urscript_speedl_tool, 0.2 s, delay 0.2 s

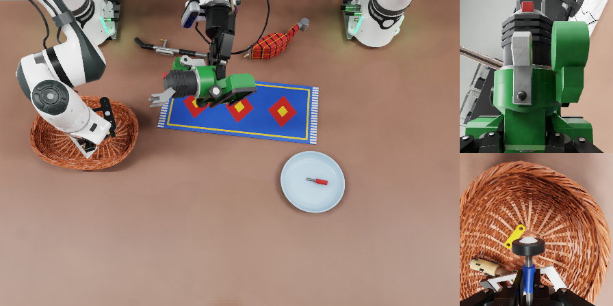R -437 927 388, -17 97 16, 31 21 -93, 14. L -43 703 444, -6 18 -98, -39 90 19, 41. Camera 1039, -2 94 33, 100 2 0

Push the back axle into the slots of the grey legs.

speedl(in_tool([-0.001, -0.004, -0.003, -0.01, -0.01, -0.01]), a=5) # right
rq_move(255) # right
speedl(in_tool([0.000, 0.000, 0.000, 0.00, 0.00, 0.00]), a=5) # left
rq_move(252) # left
